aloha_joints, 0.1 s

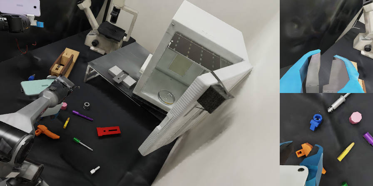R joints 19 71 -52 19 66 80, 199 -122 82, 11 31 -94, 92 -39 -3, 46. L joints -26 96 -90 62 67 48, 489 273 252, 77 50 -41, 61 -75 23, 20. Camera -174 -509 867, 74 13 -66, 47 -80 37
[-0.461, 1.683, -1.574, 1.076, 1.162, 0.840, 0.13, 0.338, 1.245, -0.910, 0.335, 1.150, 1.391, 0.31]

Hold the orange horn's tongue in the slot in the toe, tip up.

[-0.461, 1.683, -1.574, 1.076, 1.162, 0.840, 0.13, 0.412, 1.215, -0.892, 0.206, 1.169, 1.316, 0.32]
